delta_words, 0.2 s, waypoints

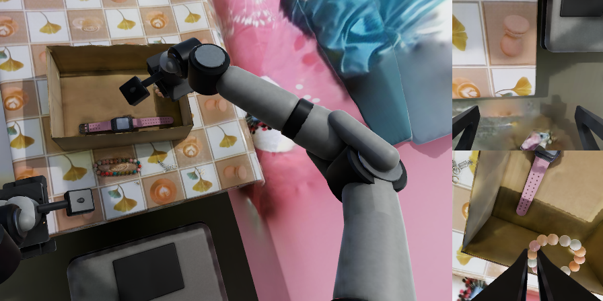R 43 643 317, 0 100 0, -58 0 81, 9. L -185 667 26, 3 100 -4, 28 -5 -96, 89. Camera 798, 26 93 27, 96 -27 0

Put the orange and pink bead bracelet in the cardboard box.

R left 17 down 27 away 17 cw 6 close 6 L right 0 close 1
